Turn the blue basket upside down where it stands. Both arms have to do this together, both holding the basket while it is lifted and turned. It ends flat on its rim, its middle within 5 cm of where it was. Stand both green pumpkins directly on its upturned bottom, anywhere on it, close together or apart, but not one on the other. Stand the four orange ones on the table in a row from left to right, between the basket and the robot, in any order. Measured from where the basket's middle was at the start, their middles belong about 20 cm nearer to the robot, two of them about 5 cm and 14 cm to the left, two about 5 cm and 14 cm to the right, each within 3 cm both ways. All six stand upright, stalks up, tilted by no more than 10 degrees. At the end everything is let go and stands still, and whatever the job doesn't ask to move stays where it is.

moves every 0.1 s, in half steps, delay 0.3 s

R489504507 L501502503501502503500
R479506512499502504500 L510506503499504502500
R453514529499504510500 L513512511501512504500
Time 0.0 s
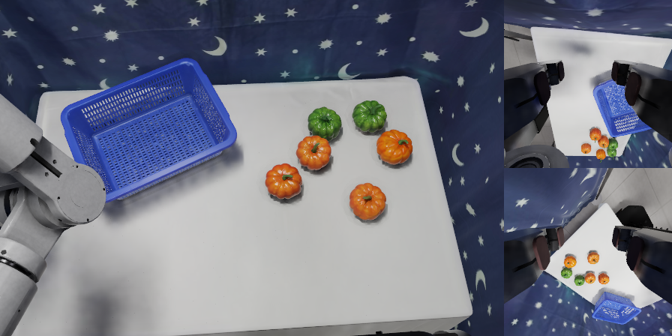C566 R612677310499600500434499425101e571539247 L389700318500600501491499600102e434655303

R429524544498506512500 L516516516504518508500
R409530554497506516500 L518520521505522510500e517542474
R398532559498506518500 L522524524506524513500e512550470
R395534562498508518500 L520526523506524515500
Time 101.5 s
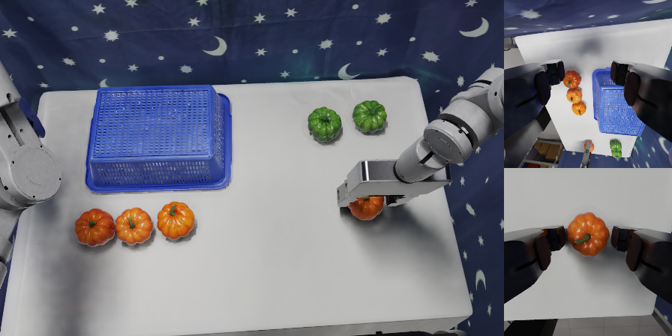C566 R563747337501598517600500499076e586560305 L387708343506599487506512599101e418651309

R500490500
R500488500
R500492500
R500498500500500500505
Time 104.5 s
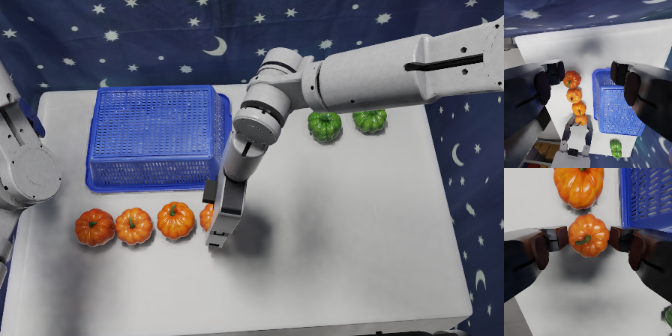C566 R478748326481598504513499599076e566591317 L387708343506599487506512599101e418651309

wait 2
R502500501500500500530
R500500500500500500530
R500498500500500500509
hold
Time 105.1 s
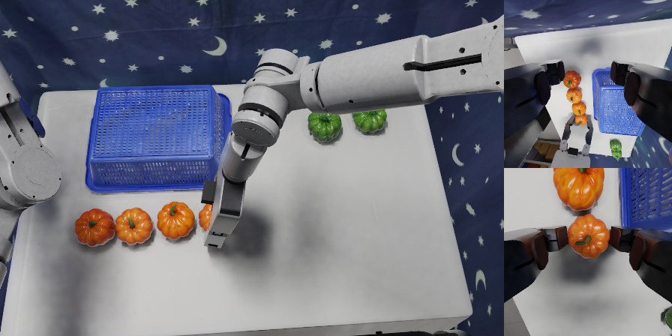C566 R478748325480598503513499599094e566592318 L387708343506599487506512599101e418651309

R502484501
R502470501e513492504
R508442502501502498500e523474501
R510420503
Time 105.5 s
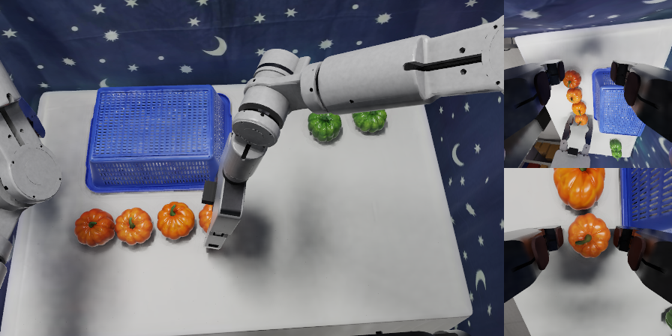C566 R479748325481598503513500599101e567590318 L387708343506599487506512599101e418651309

R532420523501516498500
R558430542501532496500
R584448563504546495500
R603464578506556496500
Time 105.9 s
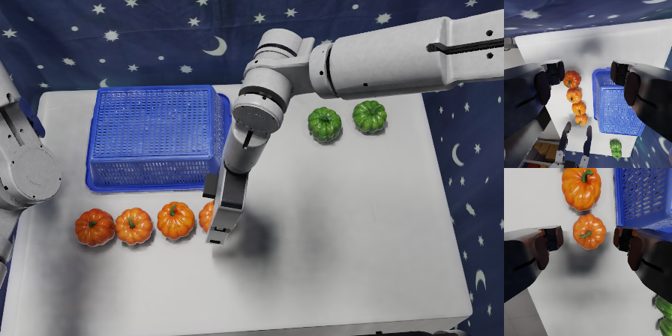C566 R484732327483598504522500597101e574582317 L387708343506599487506512599101e418651309

R614480584506558496500
R614490584508560496500
R614496582509560499500
R614496582509560499500
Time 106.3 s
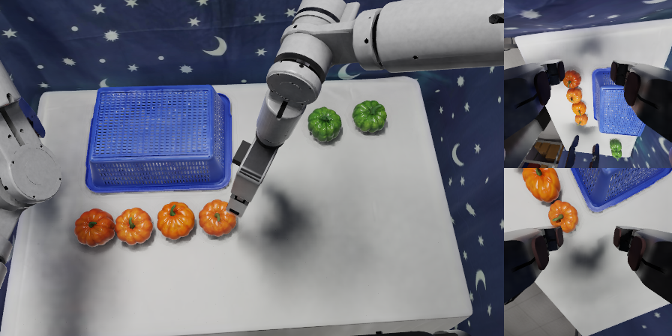C566 R502726340489599512555496583101e581572313 L387708343506599487506512599101e418651309

R616496582510560501500
R614498584512560502500
R616500582511560504500
R614500582511560504500
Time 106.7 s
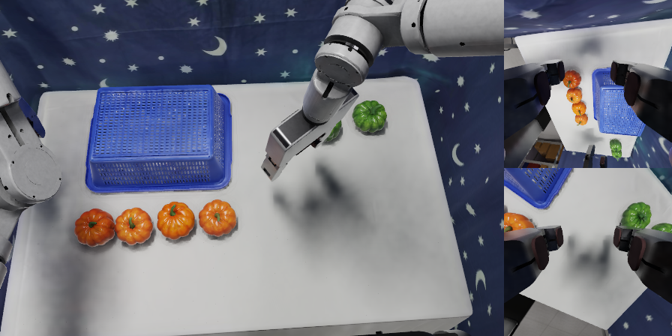C566 R529726360498597523589491545101e587565310 L387708343506599487506512599101e418651309

R615502580513560506500
R611504579515558507500
R602504569515552507500
R591506563515546507500
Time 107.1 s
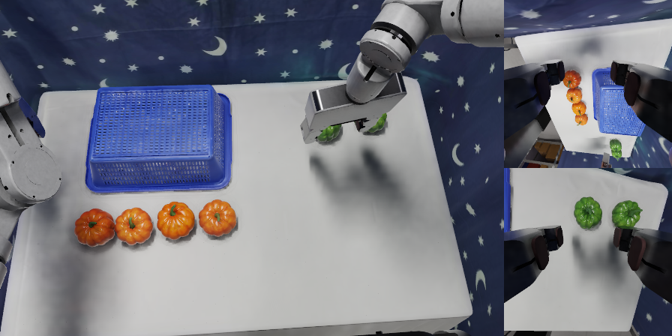C566 R549726375505595530600493505101e589562308 L387708343506599487506512599101e418651309

R562506541510530503500
R537504523506516502500
R513502511502506501500
R503500503
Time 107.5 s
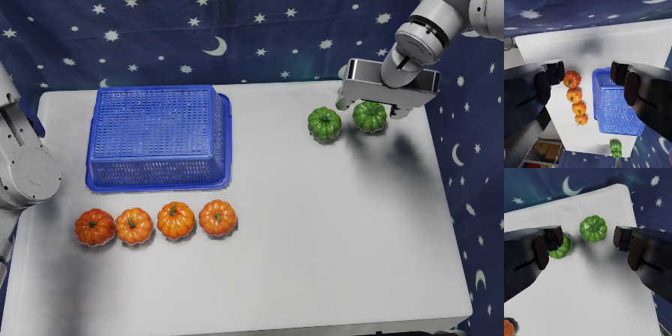C566 R569728388512592536596498471101e590562308 L387708343506599487506512599101e418651309

hold
hold
hold
R499510502
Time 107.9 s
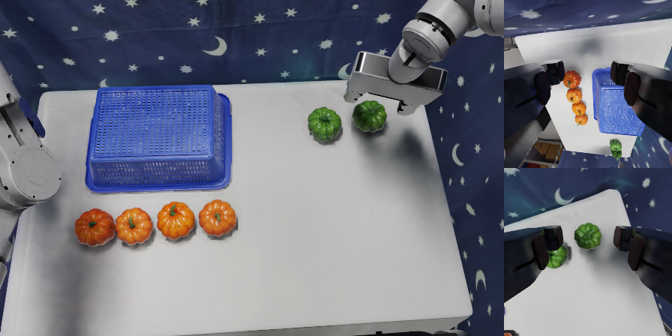C566 R569727389513592537595499469101e590563308 L387708343506599487506512599101e418651309

R501522503
R501538504
R503550505
R503548505
R503540505
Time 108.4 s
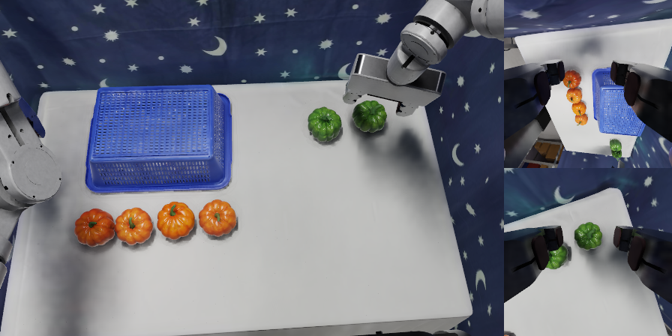C566 R569731390512592537595499469101e589565310 L387708343506599487506512599101e418651309

R501536504
R501536504
R503536503
R503534503
